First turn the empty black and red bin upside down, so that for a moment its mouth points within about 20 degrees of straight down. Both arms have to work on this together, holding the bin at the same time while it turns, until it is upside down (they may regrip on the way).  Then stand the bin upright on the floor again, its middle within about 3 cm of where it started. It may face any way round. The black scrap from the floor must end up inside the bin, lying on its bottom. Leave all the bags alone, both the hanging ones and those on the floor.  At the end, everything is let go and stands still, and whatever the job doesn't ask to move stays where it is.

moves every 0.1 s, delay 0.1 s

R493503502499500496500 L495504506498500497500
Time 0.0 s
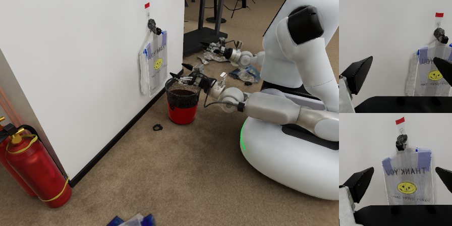C540 R544621561405472510506514599100e702629529 L504615475420482557559495581100e642623385

R485506504498501493500 L490508512496500494500
R477505505497501490496 L485509520495501491500e468507486
R472509505496501486495 L482512525493501488500e458510485
R481501503498501491500 L490505520495502493500
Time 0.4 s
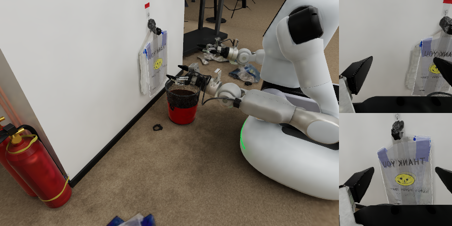C540 R537627563402487512510518598098e699630531 L499621479418496557557494582100e635625384

R482502503498500491500 L491505519496502493494
R478514504496501486500 L486518521493501487494
R477512505496501485495 L486516525492501487493e461516511
R478511503496501485495 L488515524493501487500e458514511
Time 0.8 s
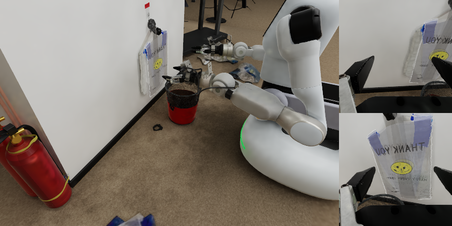C540 R529633565401507514515520597095e692632535 L494628487420515558558492581095e623630386

R481512503496502485494 L491517523492501487495
R483512501495501485500 L492519521492501487500
R487513500495501485495e472502520 L495521519493501486495e460509516
R489513501495502486500e472500523 L496522517492501486500e428489482
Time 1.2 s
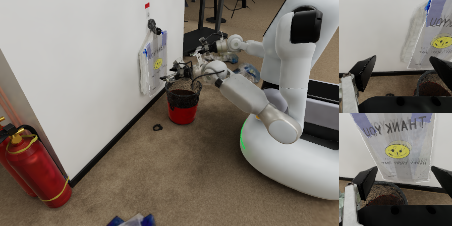C540 R523641567407533515523523595089e681635540 L491637496426539556556490582090e607634391

R492516499496501485495 L498521516491502487495
R494517499496501484500 L500522514489502488500
R498517499497500483495e478465579 L504523513490502487495e429472493
R501518502499499482500e475460574 L503521512490502487500
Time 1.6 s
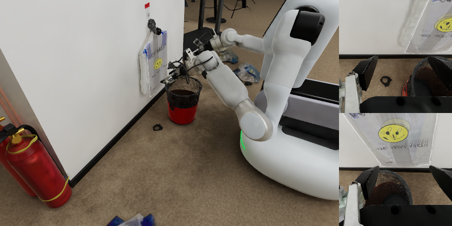C540 R521650565418555513532526591084e671631554 L492647502438560550555488583085e578628386

R504516503499500483495 L504520509490501487495
R505515501498501484500 L506520509491501487500
R507514498497501483495e470468537 L507519506491501487495
R509514499497501483500e469468532 L508518505491501487500e461477515
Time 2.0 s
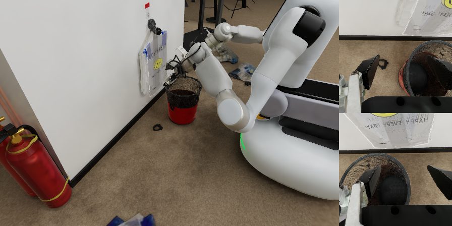C540 R524658563435575509539523589079e661619575 L496656506454578542554486583080e558619390

R510510501498501484500 L508516504490501487495e464477517
R512510499497501484500 L508515503490500488500
R505505499498501491500e481479515 L503509502495500493500
R504503499499501492495 L506507502496501494500e482483506
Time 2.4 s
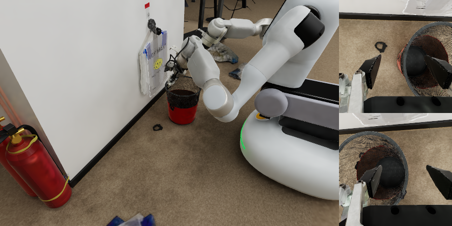C540 R529664561454588505545518588076e650609584 L500662507470590532552487584075e545612396

R510505499499501490495 L508509500495500492500e479479507
R507504497498500491500e484481511 L504506500495500493500
R505503496498500494500e487477513 L503506499496500495500
R505501503500501495500 L504504501497500496495e486484506
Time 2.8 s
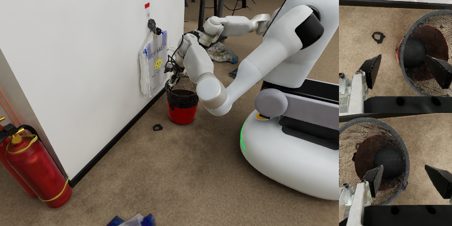C540 R533666559465594502547516587072e644603587 L503665507479594527551487585075e539606399

R506501502499501494500 L505504501497501495495e483480505
R506502499499501494500e489482509 L501503499496500496500
R505502497499500495500e488477511 L503504499496500496500
R505501501500500495500 L505503501497500496500e488483505
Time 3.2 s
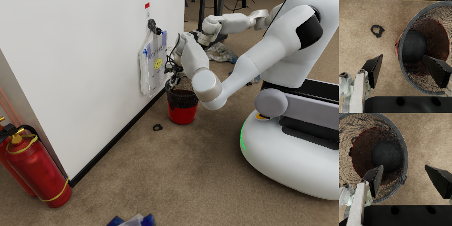C540 R535667558473596500549514586072e641598590 L506667508486596523550487585071e535601402

R502500504 Le489484501
R499500502e498494503 L496500498
Re499495502 L498501498
hold
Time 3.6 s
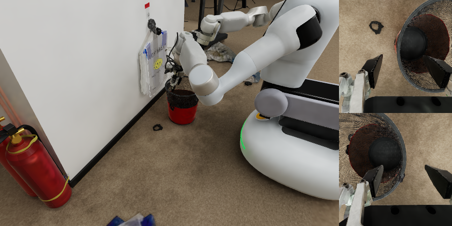C540 R536667558476597501550512586072e639594592 L507667508489597521550487585071e532598403

hold
hold
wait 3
R500515499500500500489 L501515501500500500491
R499529497500500500489 L501529503500500500491
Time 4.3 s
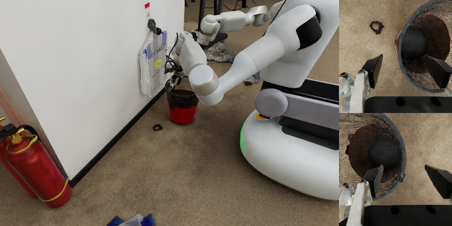C540 R536667558476597501550512586070e638593592 L506668508488597521550487586069e532598403

R501524497500500499492e496495502 L505525501499500499493e497496501
R500522495500499499474e493490503 L504522501500501499474e494490502
R495519501501499500475 L497519503500501501475
R496522503501500500483 L498523500499500500483
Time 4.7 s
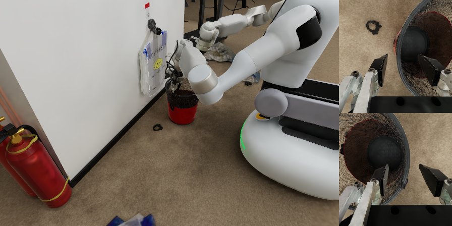C540 R535677557476597500550512586048e637593592 L507677510488597522551487585049e531597404

R497519498500500500495 L502519503500500499495e495495506
R499516497e492492501 L501516501e493491505
R498513498500499500477e491488503 L498511500499500501477
R498508501501499500477 L498509501499500501477
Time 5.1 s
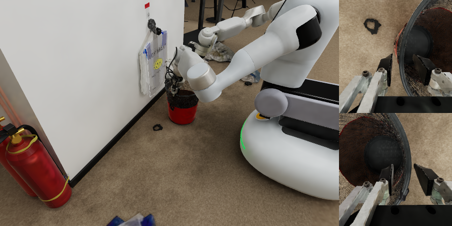C540 R534684557476597500550513585034e635593591 L506684510489597522551487585035e530596405

R497507501501500500484 L501508503500500500485
R497507499501499500495 L501509502e494491505
R497508498e492491501 L501510501e492488505
R498509498e491489502 L499507500
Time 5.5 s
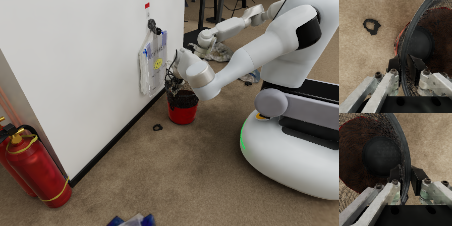C540 R533687558476597500550512586015e633591591 L506687511488597522550487585017e529595407

R499504500500500500485 L499504501499500500484
R498501499500500500485 L501502502500500500484
R499500498500500500492 L501500501500500500492e496493502
R499500498500500500495e497495501 L502500501500501499495e496493502
